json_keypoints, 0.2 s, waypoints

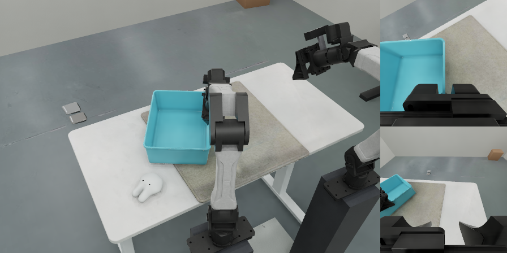R 344 -242 230, 78 17 -61, 19 -98 -3, 74. L 390 102 81, 54 -17 -82, -44 -89 -11, 4. Camera -437 547 960, 66 -29 -69, -40 -91 0
{"right": {"points": [251.2, -262.2, 302.9, 335.5, -196.1, 231.3, 353.1, -288.4, 228.5]}, "left": {"points": [324.4, 121.8, 180.1, 384.2, 91.1, 79.9, 394.9, 112.6, 82.6]}}

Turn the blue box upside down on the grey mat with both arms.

{"right": {"points": [254.4, -265.3, 295.2, 335.8, -190.7, 228.8, 362.0, -280.9, 226.0]}, "left": {"points": [318.5, 124.8, 217.3, 372.9, 83.6, 118.1, 381.3, 101.7, 117.2]}}
